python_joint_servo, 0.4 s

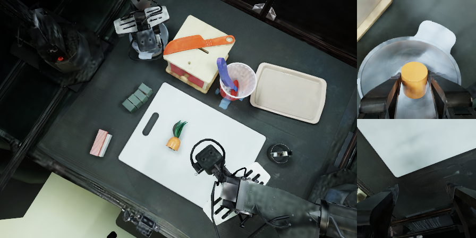R joints 16 6 14 5 78 37, -120 -151 117, -5 -16 -99, 93 -37 1, 68. L joints 46 -7 49 -13 45 98, 161 276 26, -11 -13 -99, -72 69 -1, 36. Camera -106 11 705, 14 8 -99, 49 -87 0
right.servo_j([0.281, 0.099, 0.243, 0.095, 1.353, 0.652])
right.gripper.move(0.068)
left.servo_j([0.796, -0.114, 0.860, -0.230, 0.787, 1.706])
left.gripper.move(0.036)

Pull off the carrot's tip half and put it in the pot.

right.servo_j([0.284, 0.072, 0.243, 0.091, 1.350, 0.642])
left.servo_j([0.794, -0.085, 0.863, -0.243, 0.775, 1.724])
left.gripper.move(0.048)
